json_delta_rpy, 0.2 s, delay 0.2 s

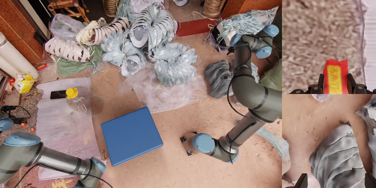R 479 -947 226, 14 7 -99, -78 -61 -15, 88. L 630 787 39, -1 0 -100, -20 -98 0, 38. Camera 117 -25 1172, 33 -13 -94, -36 -93 0

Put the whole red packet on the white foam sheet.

{"left": {"position": {"x": 7.6, "y": -51.5, "z": -1.3}, "grip": 0.01}}
